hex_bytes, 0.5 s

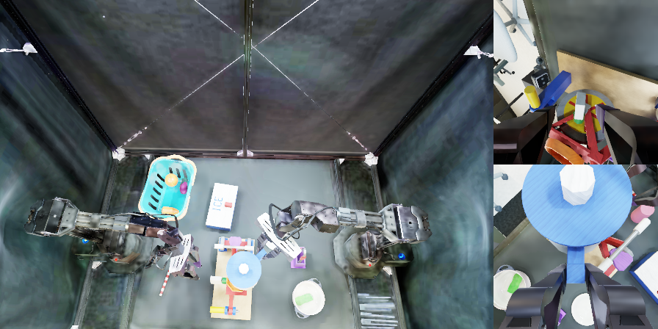R 69 934 163, -37 87 -33, -66 0 75, 17. L -149 1086 128, 41 78 -48, 6 50 86, 42. Camera 1247, 2 90 44, 100 -2 0

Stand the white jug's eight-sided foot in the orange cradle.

83A8328C2800800800FFF800800800800800800494
